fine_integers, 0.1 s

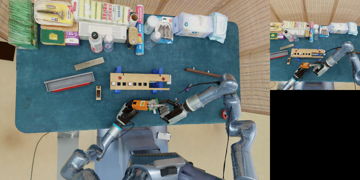R 312 -17 209, 54 55 -64, -81 13 -57, 6, tips -14 100 106, -34 109 137, -40 78 98, -55 78 85, -68 79 71. L 297 83 148, 41 -40 82, 76 -35 -55, 35, tips -6 96 119, 12 124 148, 17 79 86, 33 80 75, 51 81 70. Camera 352 246 948, 4 -20 -98, -1 -98 20
31198,-1735,20889,-16481,15572,-199,625,-1371,10033,10571,-3436,10915,13653,-3969,7834,9845,-5453,7757,8456,-6831,7919,7076,29695,8314,14769,-1851,7124,-19842,3526,-569,9635,11901,1208,12430,14761,1670,7927,8639,3281,8022,7516,5117,8072,7048

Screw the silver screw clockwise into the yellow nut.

31174,-1337,21102,-16406,15530,-88,0,-1379,10029,10589,-3438,10929,13660,-3969,7834,9845,-5452,7757,8454,-6830,7919,7075,29695,8314,14769,-1853,7139,-19847,0,-564,9613,11942,1207,12402,14755,1669,7927,8639,3281,8022,7516,5115,8073,7041
